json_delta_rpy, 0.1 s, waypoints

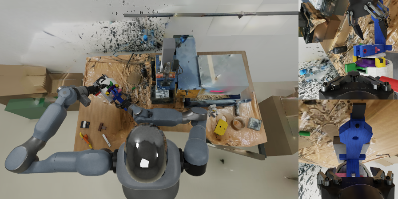R 444 216 135, 63 59 -51, -68 73 -1, 83. L 491 282 248, 54 -51 -67, -42 52 -74, 0. Camera -16 -15 1283, 36 1 -93, -1 -100 -1

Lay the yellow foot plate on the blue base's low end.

{"right": {"position": {"x": -8.1, "y": -5.9, "z": 4.0}, "rotation": {"roll": 0.1, "pitch": 0.5, "yaw": 0.0}}, "left": {"position": {"x": -5.9, "y": 4.1, "z": 6.0}, "rotation": {"roll": 0.3, "pitch": -0.6, "yaw": 0.0}}}
